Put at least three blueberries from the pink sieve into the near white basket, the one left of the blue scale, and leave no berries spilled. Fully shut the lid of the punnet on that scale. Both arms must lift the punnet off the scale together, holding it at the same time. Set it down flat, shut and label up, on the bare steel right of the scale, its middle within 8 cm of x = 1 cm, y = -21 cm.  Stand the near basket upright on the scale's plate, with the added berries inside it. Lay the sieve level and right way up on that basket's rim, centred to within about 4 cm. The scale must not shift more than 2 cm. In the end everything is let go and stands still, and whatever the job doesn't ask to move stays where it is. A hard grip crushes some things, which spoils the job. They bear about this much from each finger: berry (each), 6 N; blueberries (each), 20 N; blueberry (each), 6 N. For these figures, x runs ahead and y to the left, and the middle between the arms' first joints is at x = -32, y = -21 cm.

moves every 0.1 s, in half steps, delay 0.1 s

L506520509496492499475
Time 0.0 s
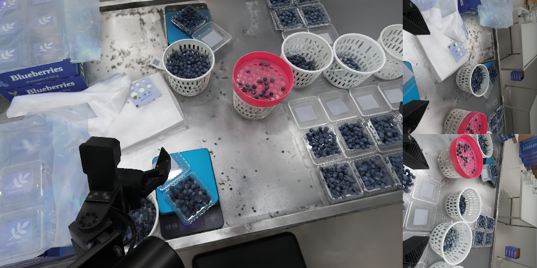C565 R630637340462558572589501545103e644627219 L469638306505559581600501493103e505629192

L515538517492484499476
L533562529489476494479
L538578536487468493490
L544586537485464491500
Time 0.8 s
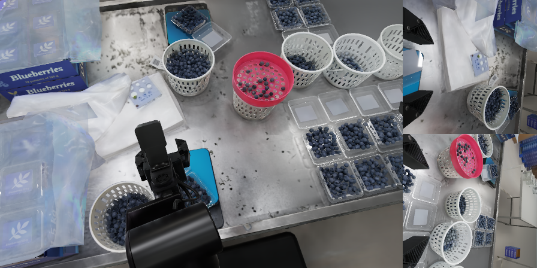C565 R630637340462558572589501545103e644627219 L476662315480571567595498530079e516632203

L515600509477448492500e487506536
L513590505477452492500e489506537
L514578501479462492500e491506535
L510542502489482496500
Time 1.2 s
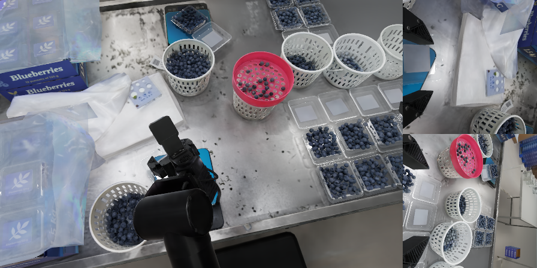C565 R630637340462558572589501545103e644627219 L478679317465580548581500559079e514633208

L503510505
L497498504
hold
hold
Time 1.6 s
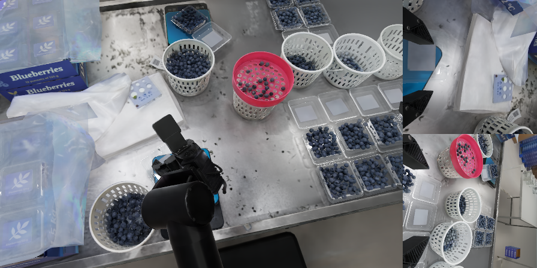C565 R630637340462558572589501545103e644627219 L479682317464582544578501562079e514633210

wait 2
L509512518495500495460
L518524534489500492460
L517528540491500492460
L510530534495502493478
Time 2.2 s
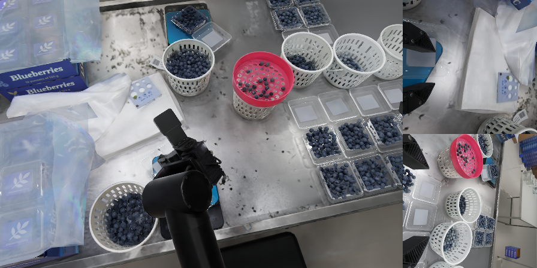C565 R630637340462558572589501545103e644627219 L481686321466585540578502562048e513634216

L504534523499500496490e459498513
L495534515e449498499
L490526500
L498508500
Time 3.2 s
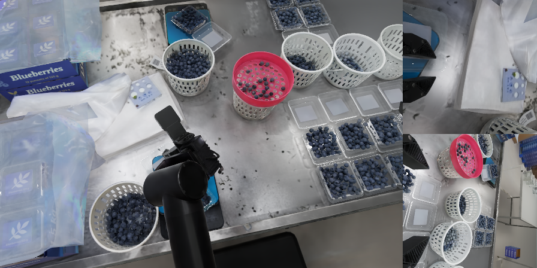C565 R630637340462558572589501545103e644627219 L481693325468586539578501562028e507634219

L500500500500500500477
L500500500500500500495
hold
hold
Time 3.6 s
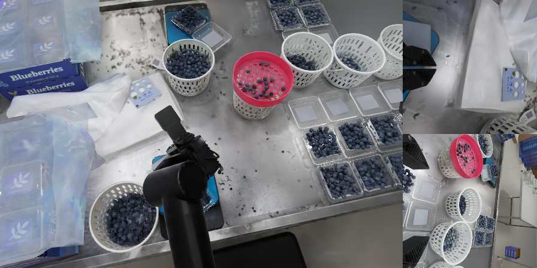C565 R630637340462558572589501545103e644627219 L481693325468586539579501562004e506634220

hold
L518500512498510500497
L537500521498520500497
L561498534500532500497
L572498540500542500497e441490521
L578498539500546500497e432486528
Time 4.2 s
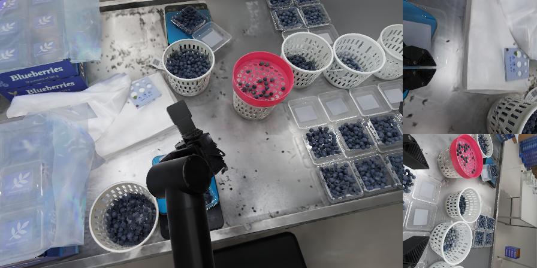C565 R630637340462558572589501545103e644627219 L488693328474587542586501551004e504633222

L569498535501546504497
L576498529502548502497
L581498524500550502497
L577498513500552502497
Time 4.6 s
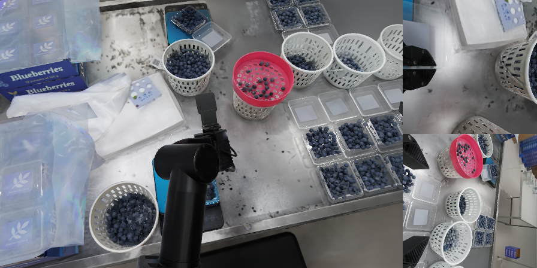C565 R630637340462558572589501545103e644627219 L508693336492587549599500515004e492630228

L576496506502552502497
L569498493501552504497
L568498484502552502497
L555498476502550502497
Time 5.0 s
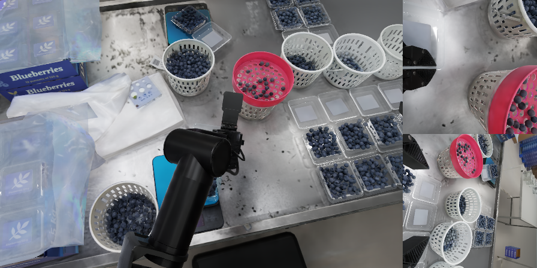C565 R630637340462558572589501545103e644627219 L525693335511587549597500478004e483626234

L549498469502548502497
L536498470502540502497
L527498475502532502497
L510498488502518502497
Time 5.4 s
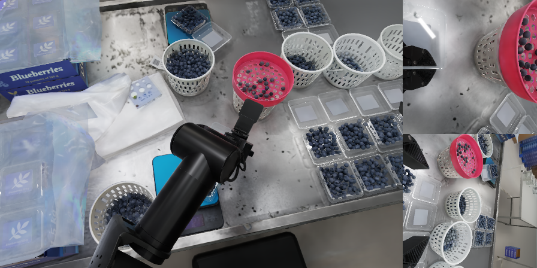C565 R630637340462558572589501545103e644627219 L536693329526586543586500449004e475621238

L500498498500506502497
L497498504
hold
hold
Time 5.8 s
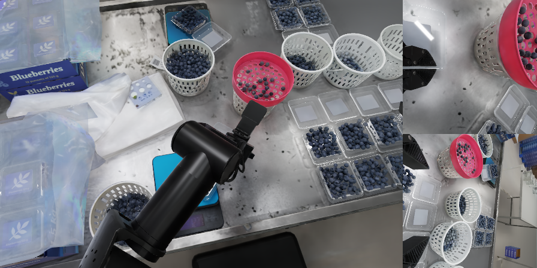C565 R630637340462558572589501545103e644627219 L536693328527587542583501444004e473619239

hold
R483512495500496500460 L502498500500500500536
R465524489500494500460 L502498500500500500536
R437548476498490500460 L500472500500500500530
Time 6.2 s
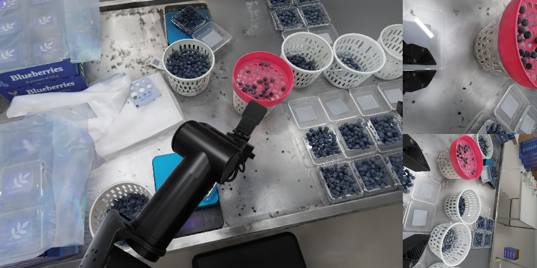C565 R628638339461557572588501547090e644626218 L536692328527587542583501444017e473619239

R418564468496486499460e511476451 L498448500500500500513
R404576461494482499460e525472454 L480426496504506499500
R402580459494480497460 L460420484502512500500
R394580458496480499460 L417434464502524502500
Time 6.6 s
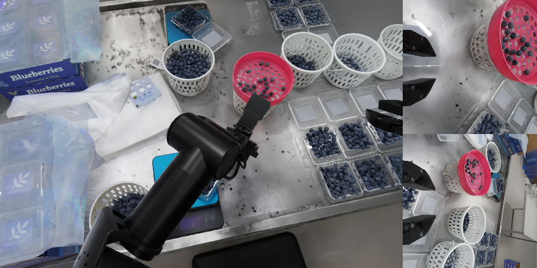C565 R612649334456558568584500555036e646623210 L536682326530587540581500441038e469615239

R394580458496480499471e532484492 L395442454504532503500
R394580459494480497486e543488508 L368458442503534507500
R396580460495478495500 L373460439501538506500
R393574465496478499500 L370468437500542508500
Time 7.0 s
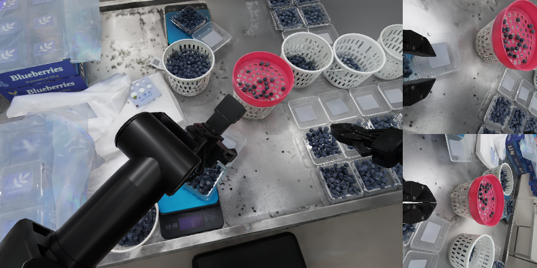C565 R592665327449561561576499565000e650620209 L518670316540585533564500423039e449596230

R392572469498480500500 L371472437501544506500
R392570478498482498500e502522551 L377482440499542506500
R388570481496480497500e498526565 L382490445497542506500
R388568489498478498500 L411496457497534504500
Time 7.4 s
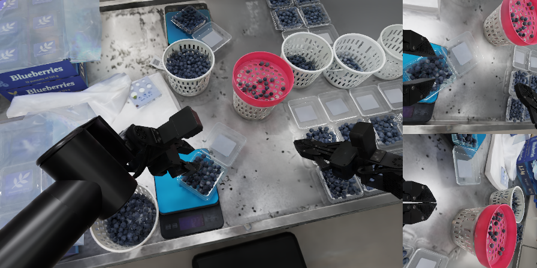C565 R570680322442563552567500574000e649624216 L496663305548585520535502406039e439575219

R385564493498480498500 L429500468497526504500
R401558497498484498500 L463502481498514502500
R412546502500488500500e470520563 L483504493
R437542510500494500500e481514557 L497504495
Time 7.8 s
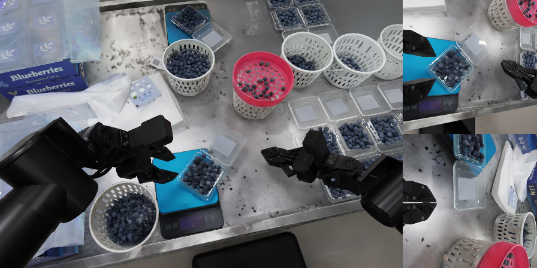C565 R550693320437564544557500582000e642629227 L485662300549586511520502402039e439571216

R455538514 L499504496
R479520512 L499502496
R489504504 L499502496
L499502496
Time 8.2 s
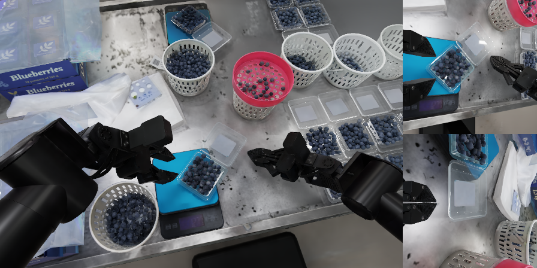C565 R543699322437565543556500583000e639631235 L485662300549586511520502402039e439571216

hold
hold
hold
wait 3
R481508513500498500500 L500500500500500500528
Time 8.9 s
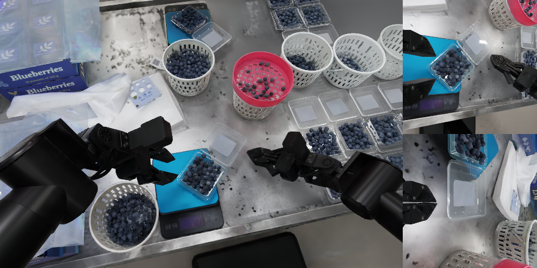C565 R543698322436564543556500583000e638631235 L485663299549586511520501402039e439571216

R461516525 L500500500500500500528
R447508535500496500500 L500500500500500500522
R444502540e473504568 L500500500500500500509
R463458532e500498555
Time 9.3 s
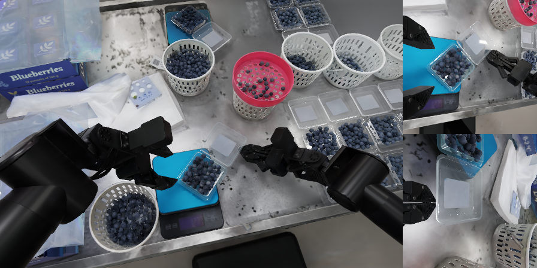C565 R535701327436564541554501584000e633632241 L485663299549586511520501402066e439571216

R488420518
R485398495
R476396477
R464412453e498500498
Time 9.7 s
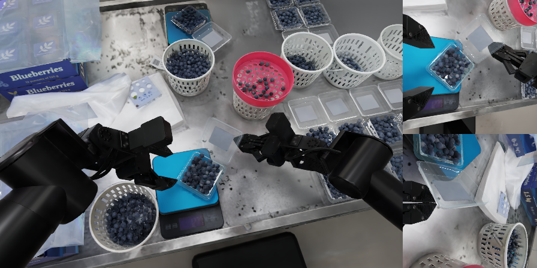C565 R531686328436565541554500584000e633632247 L485663299549586511520501402067e439571216

R453424438e491502494
R445450424
R436466419
R427496415
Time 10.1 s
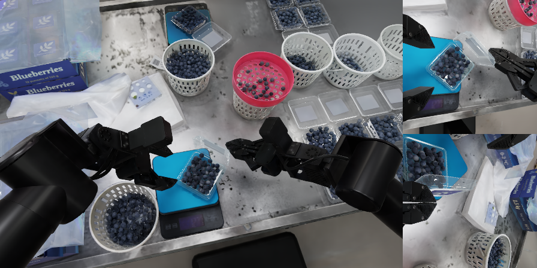C565 R523674319436565542555499584000e631633245 L485663299549586511520501402067e439571216

R424514420
R423528433e462500495
R422532440e462498507
R442534463
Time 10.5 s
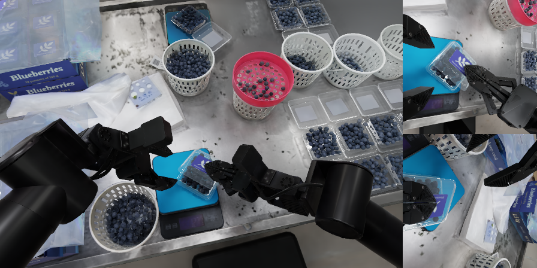C565 R508675304436564542554500584000e622633240 L485663299549586511520501402067e439571216

R459534470
R483538483
R492536488e506500522
R499530496e512500531
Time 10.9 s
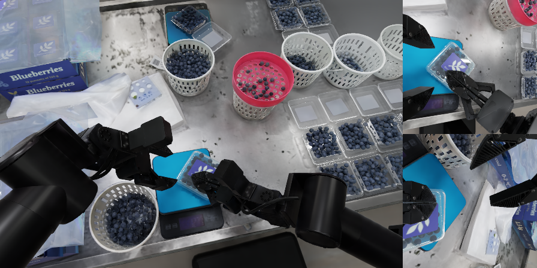C565 R499682297435564541554501584000e617633240 L485663299549586511520501402067e439571216

R506528503
R504514503
R502508498
R504504499
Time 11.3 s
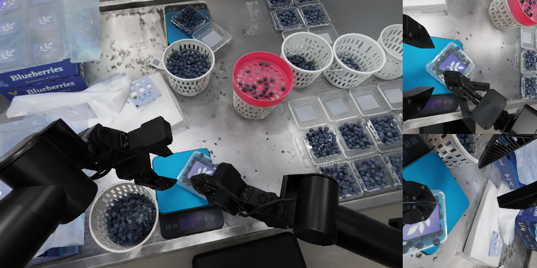C565 R498686297435564541554500584000e619633244 L485663299549586511520501402067e439571216

R504504499
R504504499
R504506499
R504504499
R502504498
R502504498
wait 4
R506482501501494496540 L502514500500498502500
R511462504499488494540 L504530501500496502500
R525464519498476487540 L509550498500494502500
R532470535499466485540e527484613 L509562498498492502500
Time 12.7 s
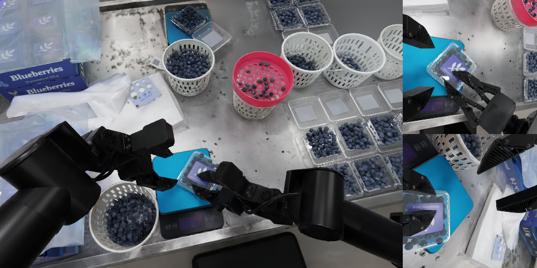C565 R501684296436569535547499588032e620632249 L485666300547587513522502402067e439573216

R543478551501460482530e533470639 L511576496498492502500
R545480553504456480518 L511584498498492502500
R542480549502456478507 L509580494
R542484547502456478500 L507570495
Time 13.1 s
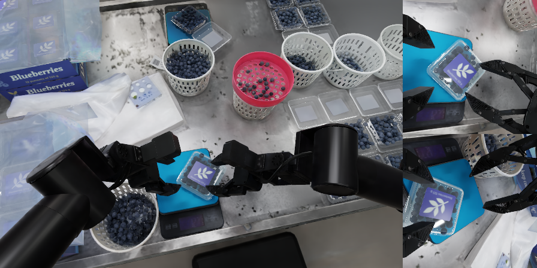C565 R511683301440579513519499598066e626626272 L486681300545588514527502404067e441580218

R540490546502456480500 L506552499
R542498547502456480500 L506540499
R526520535505460485500 L506528501
R511540527506464491500 L508526501
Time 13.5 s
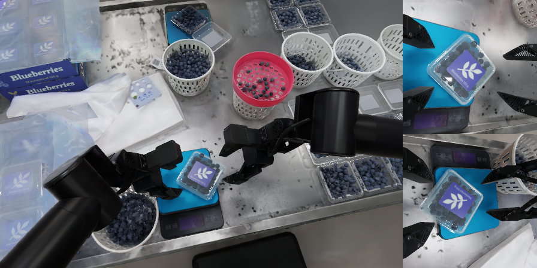C565 R520684307451587493487500599067e628613293 L486691299545588514527502404067e443587220

R500546508503476496500 L508524501
R493540505502486498500 L510524502
R485532495500492500500 L506514501
R483528495 L506506501
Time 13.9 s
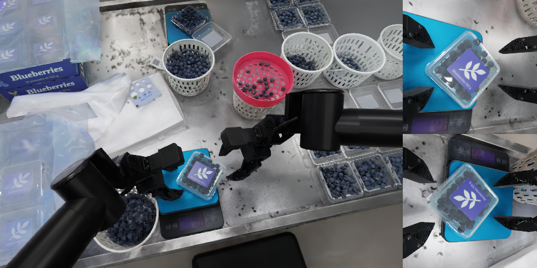C565 R522693310456589488473500596067e626609297 L487695300545588514527501404067e444589221

R485512495
R487502491
R489494496
R489494496
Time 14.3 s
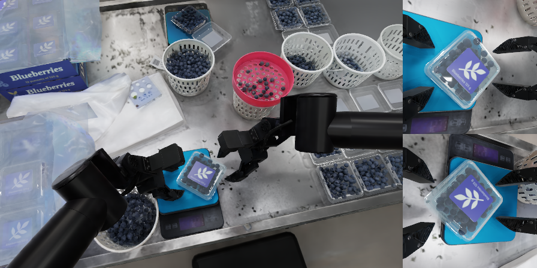C565 R521697309457589488473500596067e624609297 L487696300545588514527501404067e444590221

R489494496
R489494496
R493494497
R494496497
R496498497
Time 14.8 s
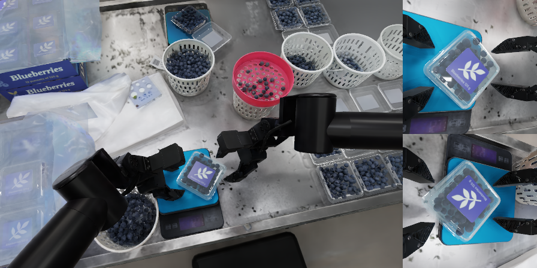C565 R520696309456589487472500596067e623609296 L487696300545588514527501404067e445590221

hold
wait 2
R500500500500500500495 L500500500500500502495
R500500500500500500495 L500500500500500502495
R500500500500500500492 L500498500500500500492
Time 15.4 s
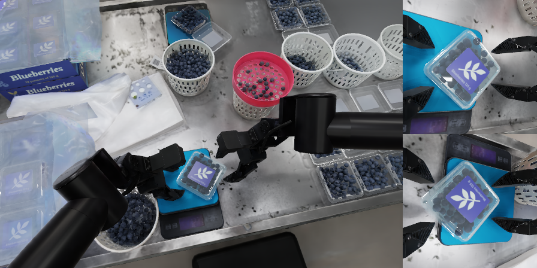C565 R520696309456589487472500596067e623609296 L487696300545588514527501404066e445590221

R500500500500500500492 L498498500500500500492
R500500500500500500492 L498498500500500500492
R500500500500500500492 L498500500500500500492
R500500500500500500492 L498500500500500500492
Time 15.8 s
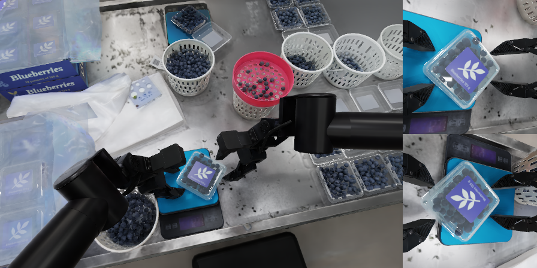C565 R520696309456589488472500596056e623609296 L488696300545588514527501404056e445590221

R500500500500500500492 L500498500500500500492
R500500498500500500492 L500498500500500500492
R500500498500500500492 L502500500500500500492
R498500498500500502492 L502500500500500500492
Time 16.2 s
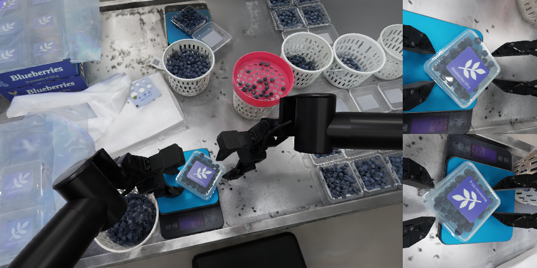C565 R520696309456589488472499596049e623609296 L487696299545588514527501404048e444590221

R498498498500500502492 L504500501500500500492
R498498498500500500492 L504498503500500500492
R496498497500500500492 L504498503502500498492
R496498499500498502492 L504500501502500498495
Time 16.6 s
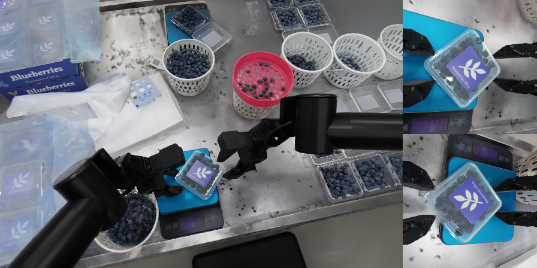C565 R520697309456589488472499596042e624610296 L487696299544589514527501404041e444590221

R494496499500498502492 L504500501500500500492
R494496499500500502492 L504498501500500500495
R494496499500500502492 L504498501500500498495
R494496497500500502506 L504500501500500498506
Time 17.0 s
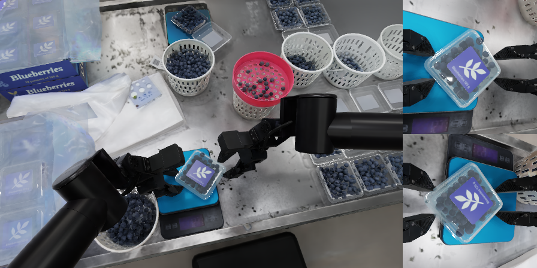C565 R521697309456589488472499596039e624610296 L487696300544589514527502404039e444590221

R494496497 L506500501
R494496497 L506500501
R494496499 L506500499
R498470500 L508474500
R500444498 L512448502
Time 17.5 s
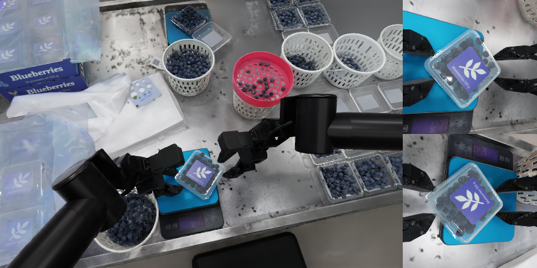C565 R521697309456589488472499596038e624610296 L486696300544589514527502404039e444590221

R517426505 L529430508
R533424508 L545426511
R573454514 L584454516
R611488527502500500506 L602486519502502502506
